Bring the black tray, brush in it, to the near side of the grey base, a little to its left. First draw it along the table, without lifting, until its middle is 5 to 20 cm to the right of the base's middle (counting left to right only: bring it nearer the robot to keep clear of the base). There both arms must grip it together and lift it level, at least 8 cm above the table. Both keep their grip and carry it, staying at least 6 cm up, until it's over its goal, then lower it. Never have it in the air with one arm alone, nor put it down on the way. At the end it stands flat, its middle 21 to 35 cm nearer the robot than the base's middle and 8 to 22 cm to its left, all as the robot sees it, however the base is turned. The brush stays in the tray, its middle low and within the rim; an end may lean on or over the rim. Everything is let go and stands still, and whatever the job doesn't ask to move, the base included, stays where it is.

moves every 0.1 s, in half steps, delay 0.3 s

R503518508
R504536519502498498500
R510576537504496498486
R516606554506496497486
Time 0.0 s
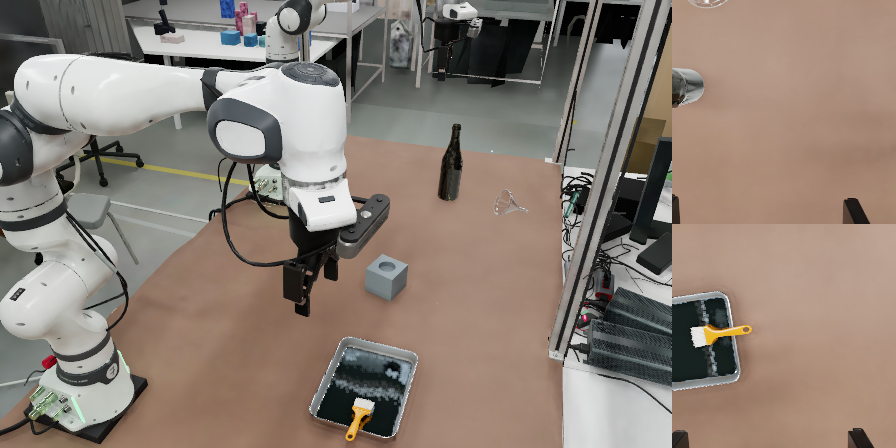C533 R491638409500600501455501411088e380584449 L583626651503600496470497405087e475586696

R518636570509494495477
R517652580509496493486
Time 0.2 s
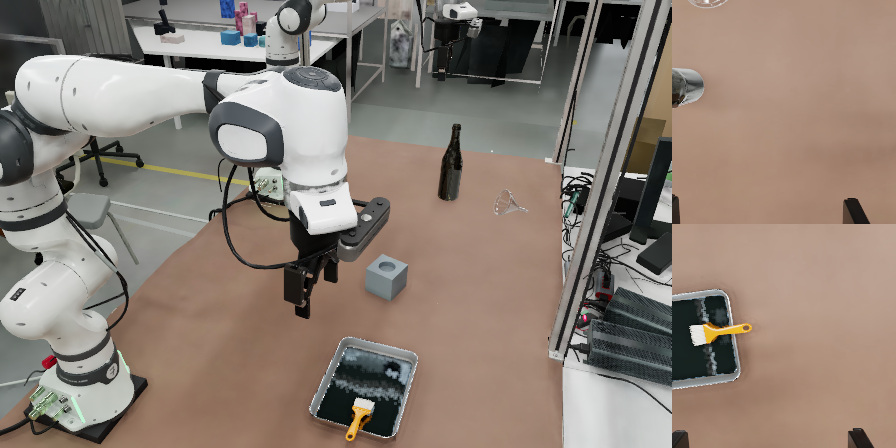C533 R492641410500600501455501411087e380584449 L583626651503600496470497405087e475586696

R515660584509496493476
R513660584511496493484
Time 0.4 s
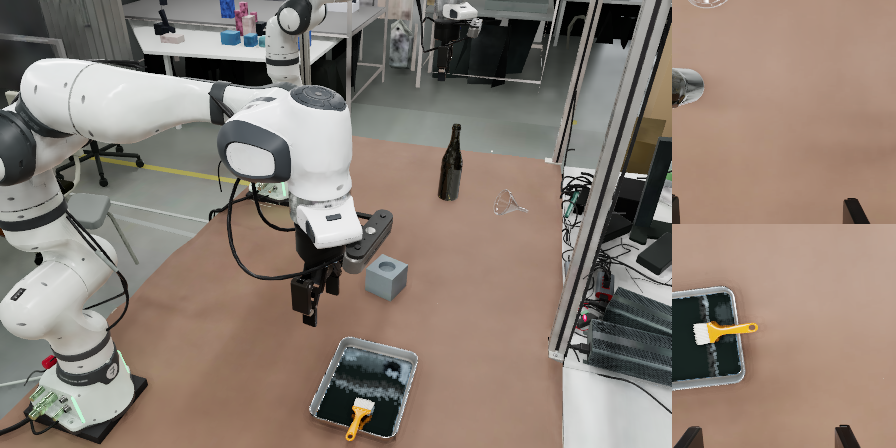C533 R494649414499600502457502410075e380584449 L583626651503600496470497405087e475586696

R513660584511496493480
R515658582511496491488
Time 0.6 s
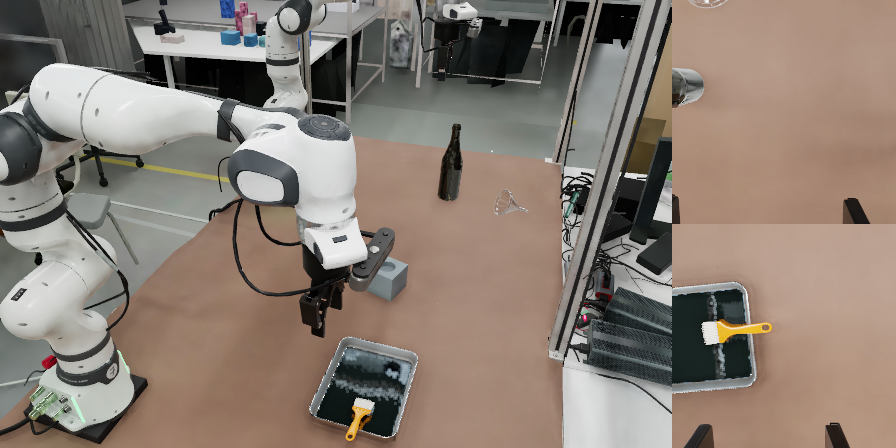C533 R496661419500600505459504409062e380585450 L583626651503600496470497405087e475586696

R517658580511496491489
R517658580511496493500
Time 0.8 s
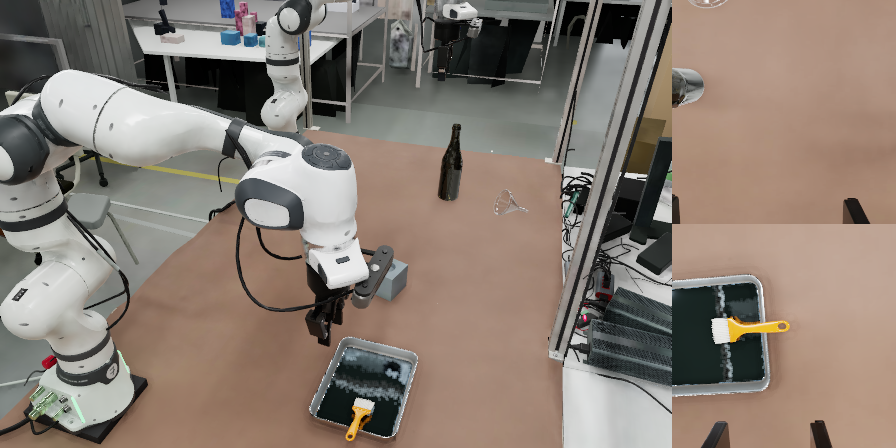C533 R497674426501600507461507408049e381585450 L583626651503600496470497405087e475586696

R518650574509494493500
R521642569509492493500
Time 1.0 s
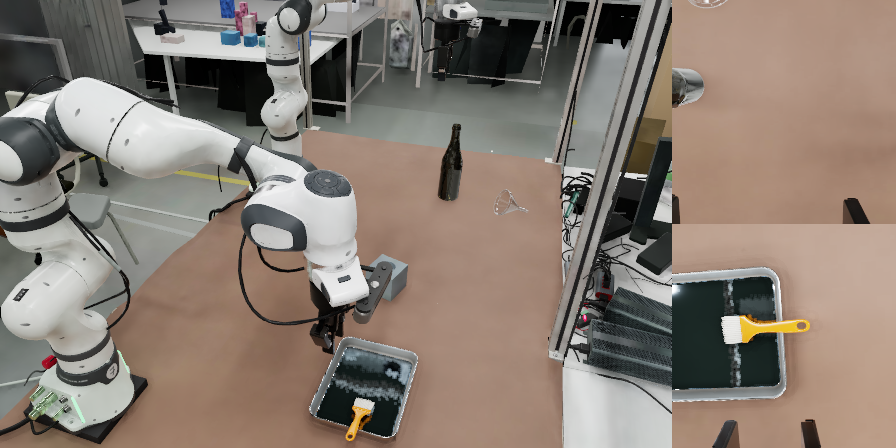C533 R498686432502600510462510408038e383585451 L583626651503600496470497405087e475586696

R518612554509494493500
R518586542507494495500
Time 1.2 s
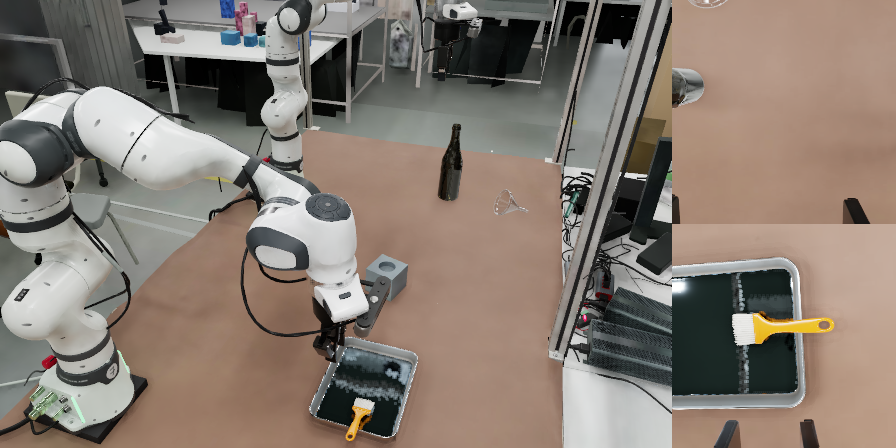C533 R499698438503599512462512408038e387586450 L583626651503600496470497405087e475586696

R514546524505496494500
R511518511503496494500
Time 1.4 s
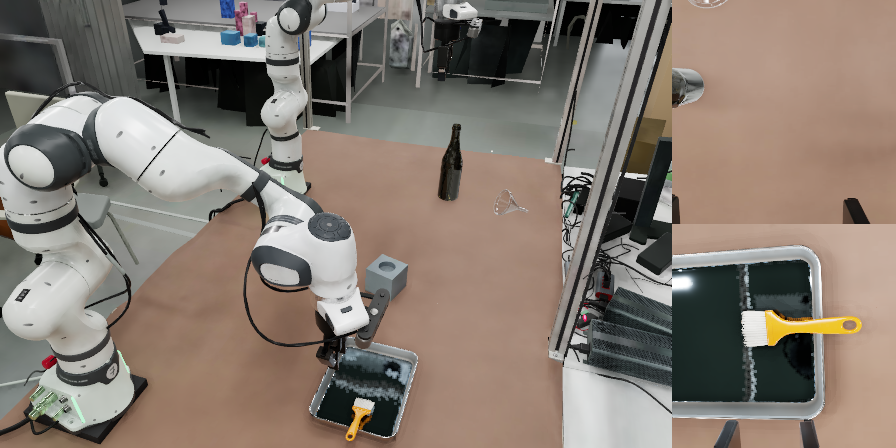C533 R500709443504599514464514408038e392588450 L583626651503600496470497405087e475586696

R508502505503498494500
R506494503503498494500
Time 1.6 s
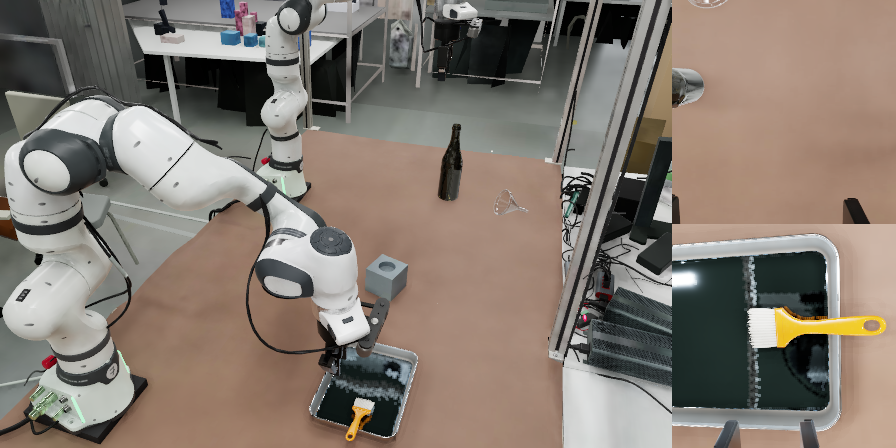C533 R501716446504599515464515408038e396589450 L583626651503600496470497405087e475586696

R506494505
R504494504
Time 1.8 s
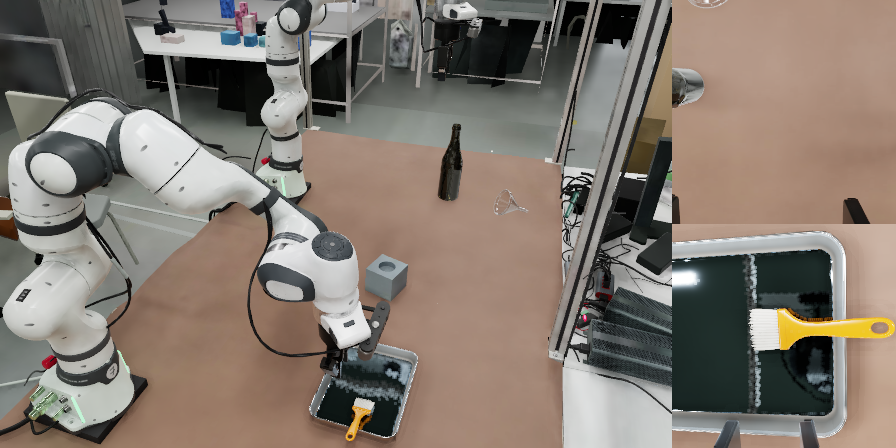C533 R501718447504599515465516408038e398590450 L583626651503600496470497405087e475586696

R502496502
hold
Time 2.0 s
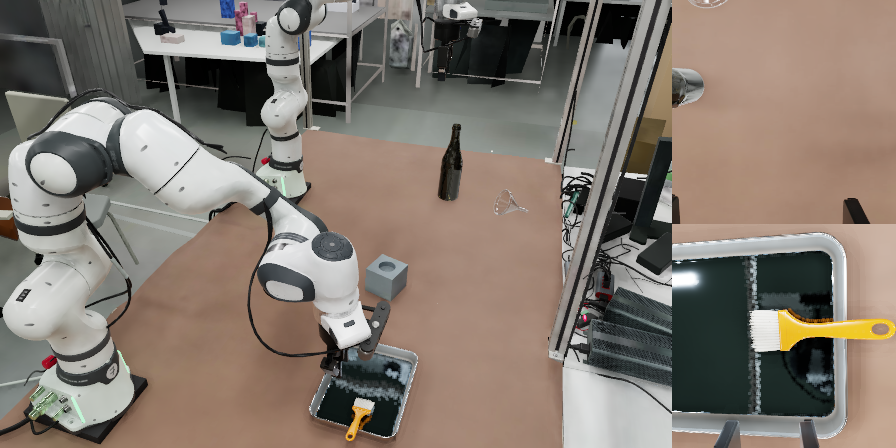C533 R501718447504599515465516408038e398590450 L583626651503600496470497405087e475586696

R498498502
R496498502
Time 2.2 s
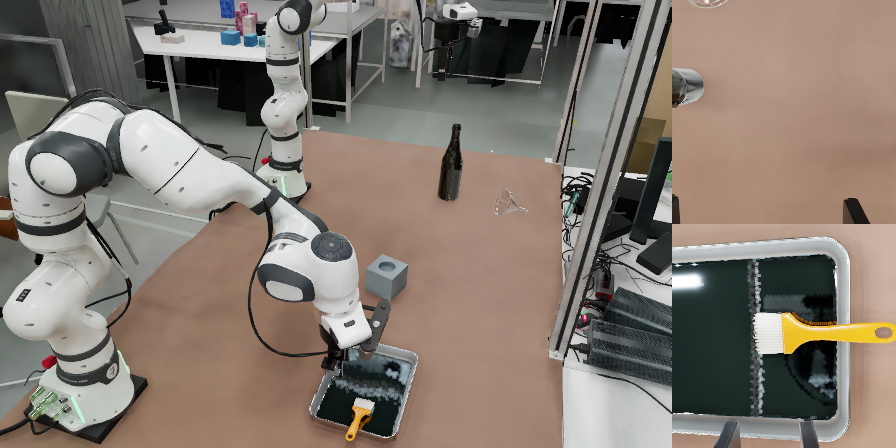C533 R502718447505599516465517408038e398590450 L583626651503600496470497405087e475586696

R496496502
R496496500
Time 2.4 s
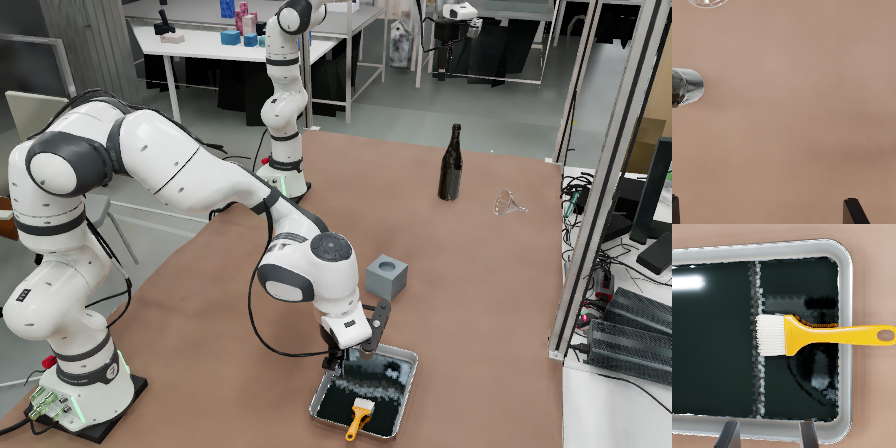C533 R502718447506598516466517408038e398590450 L583626651503600496470497405087e475586696

R498496500
hold
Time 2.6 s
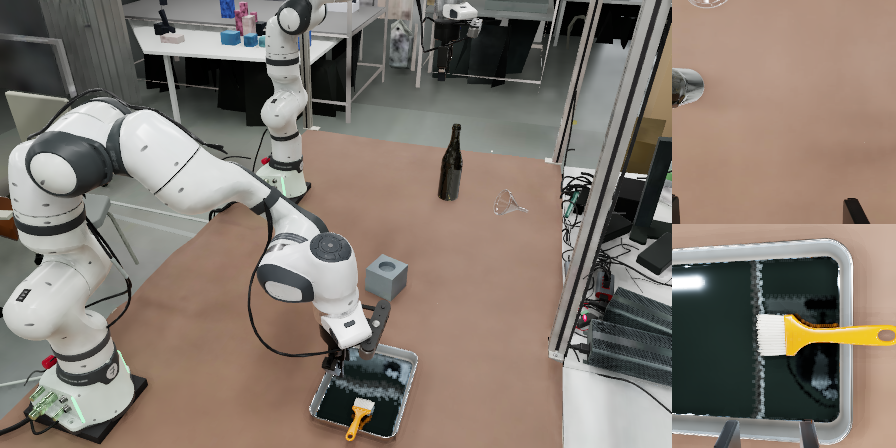C533 R502718447506598516466517408038e397590450 L583626651503600496470497405087e475586696

hold
hold
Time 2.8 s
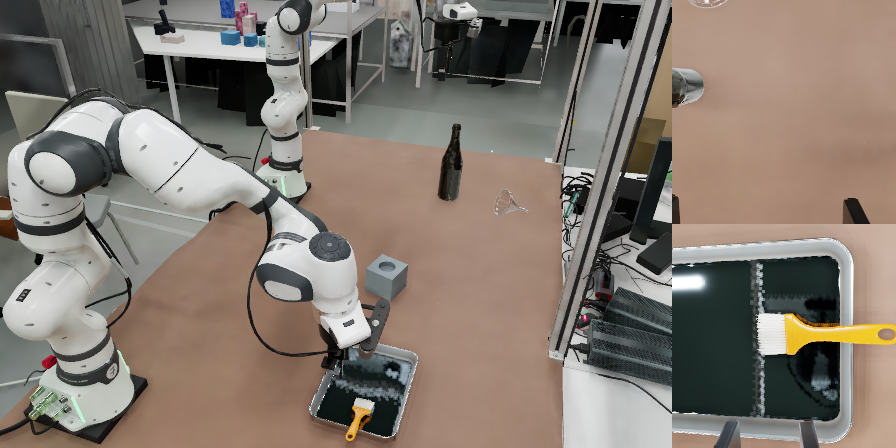C533 R502718448506598516466517408038e397590450 L583626651503600496470497405087e475586696

hold
R497518492
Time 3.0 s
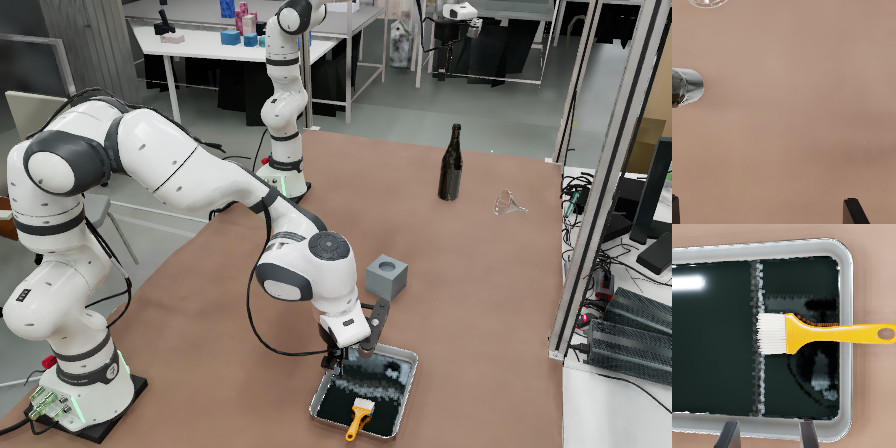C533 R502717448506598516466517408038e397589450 L583626651503600496470497405087e475586696

R494534483
R490566467
R487592452
R486616444
R488630442
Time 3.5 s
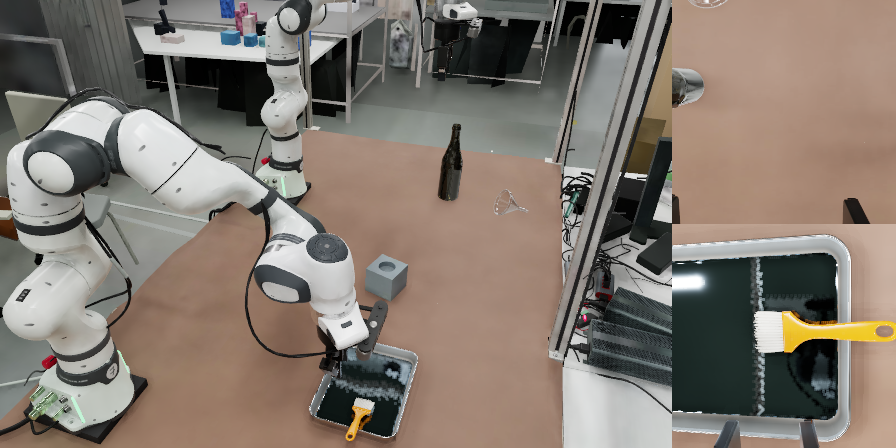C533 R501719447506598516466518408038e397590450 L583626651503600496470497405087e475586696

R495632455
R500630468
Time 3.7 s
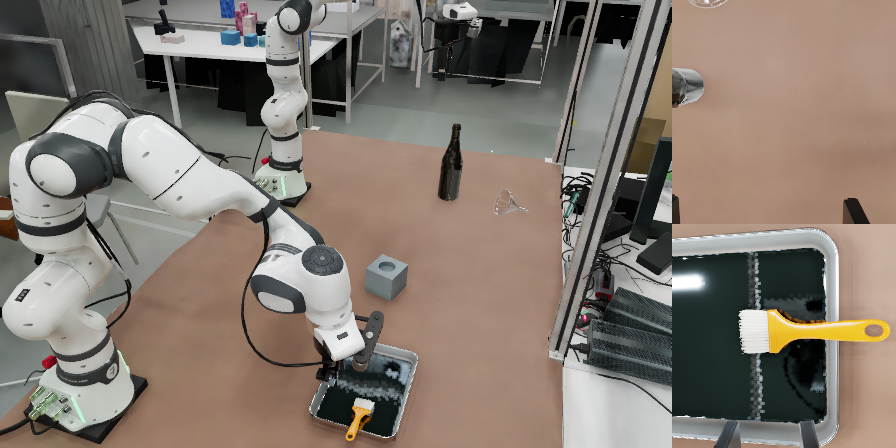C533 R499725444507598516466518408038e399591449 L583626651503600496470497405087e475586696

R506610483
R511590491
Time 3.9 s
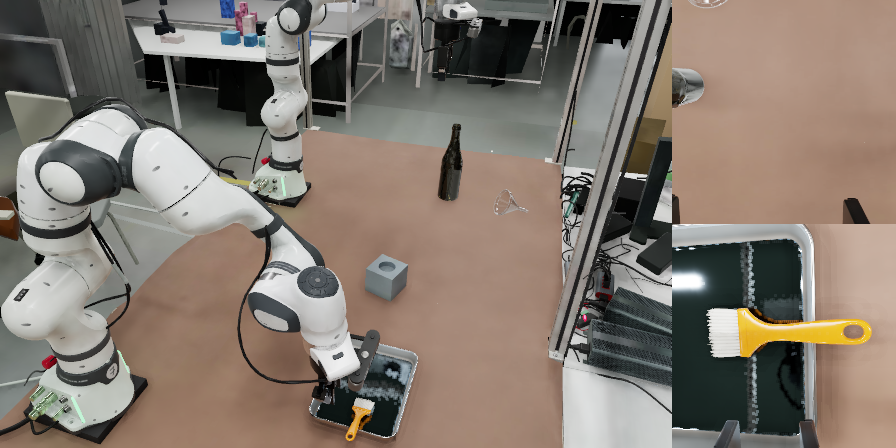C533 R497733440507598516466518408038e404593447 L583626651503600496470497405087e475586696

R516566498
R520548498
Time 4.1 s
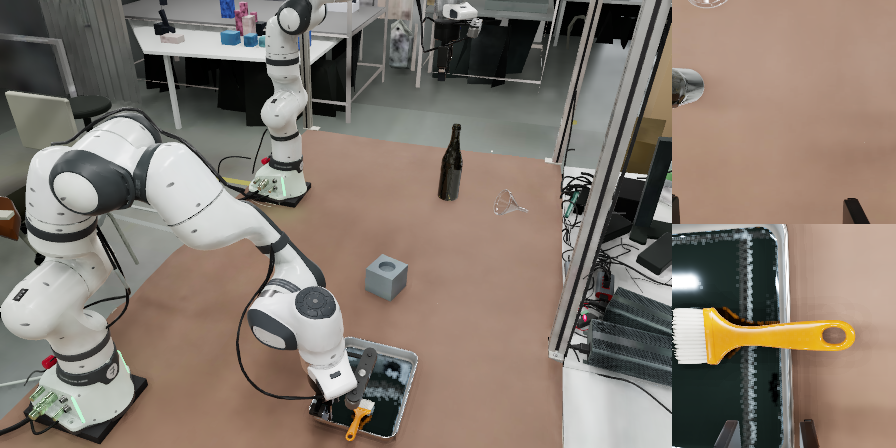C533 R496742437506598516465517408038e409596445 L583626651503600496470497405087e475586696

R520530498
R521520496
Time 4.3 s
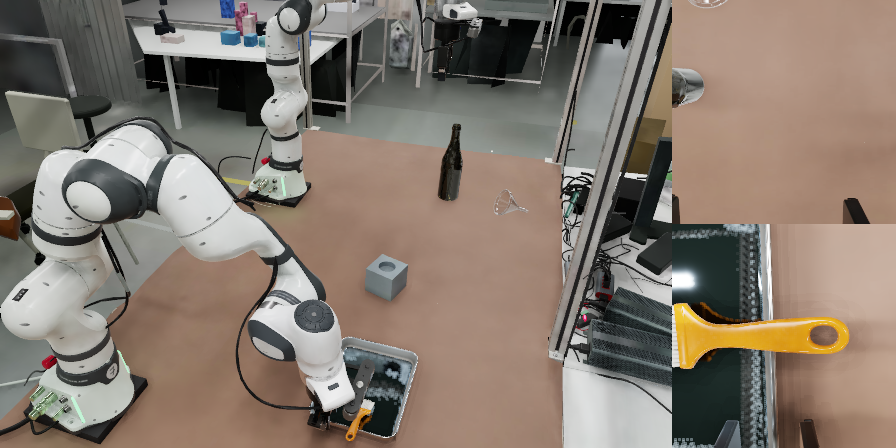C533 R495749437506599516465517408038e412599444 L583626651503600496470497405087e475586696

R519514496
R519512496
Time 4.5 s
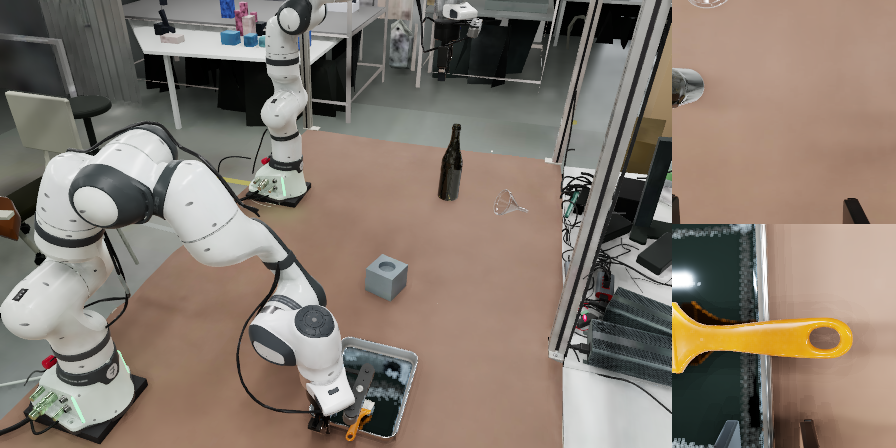C533 R495751437506599516465517408038e414600444 L583626651503600496470497405087e475586696

R516514498
R516514498
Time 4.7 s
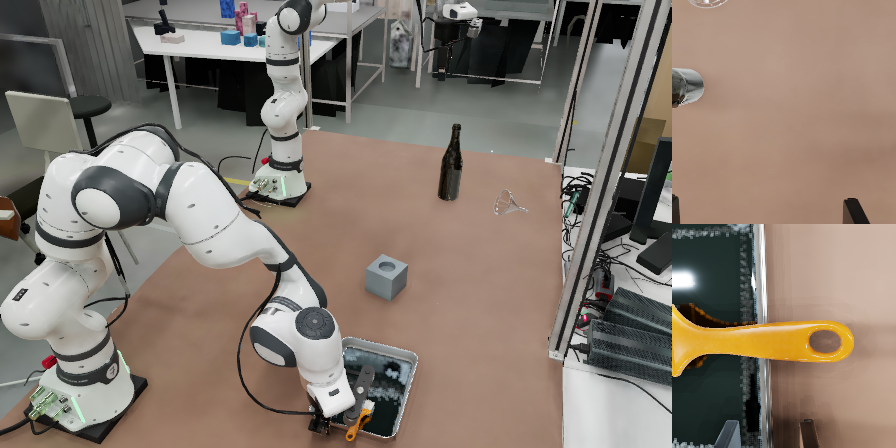C533 R495752437506599516466517408038e415600444 L583626651503600496470497405087e475586696

R514514500
R510510499
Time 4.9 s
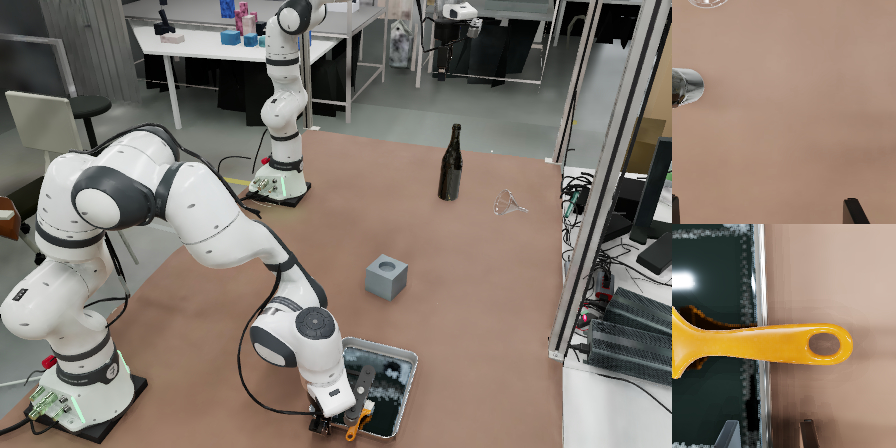C533 R496752437506599516466517408038e415601444 L583626651503600496470497405087e475586696

R506506499
hold
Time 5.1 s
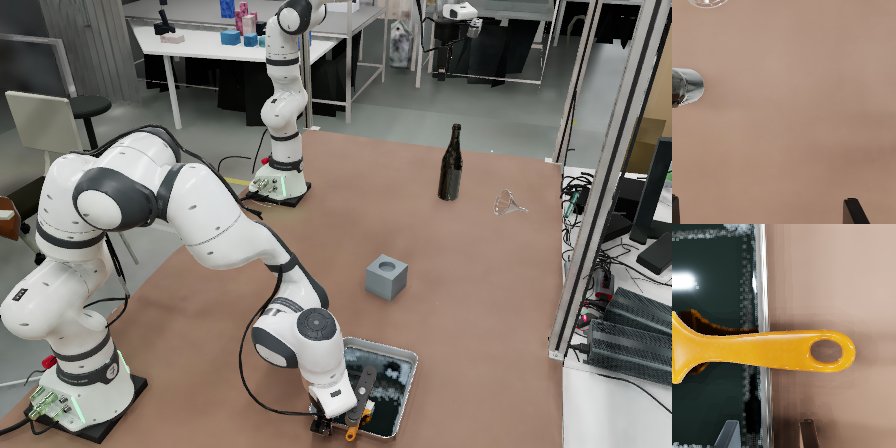C533 R497752437506599516466517408038e416601443 L583626651503600496470497405087e475586696

hold
R498496502
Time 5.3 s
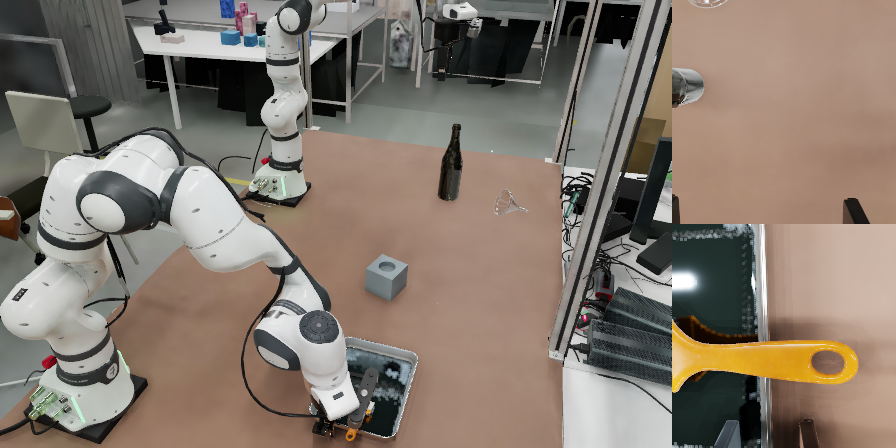C533 R497753437506598516466517408038e417602443 L583626651503600496470497405087e475586696

R496496502
R496496502
